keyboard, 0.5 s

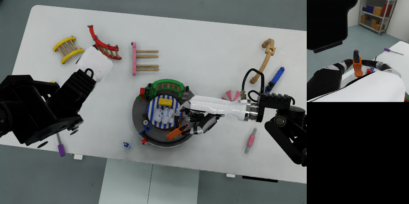R 61 606 107, -75 23 -62, -66 -9 75, 14, tips -25 137 200, -32 171 214, -39 127 163, -60 130 156, -82 134 150. L -176 652 278, -14 99 0, 44 6 90, 30, tips 28 114 189, 30 180 200, 37 127 148, 58 132 142, 80 136 135. Camera 773, -1 96 29, 100 1 0

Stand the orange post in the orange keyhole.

R> d41 f43 w17 i6 e1 l13 x14 L> z5
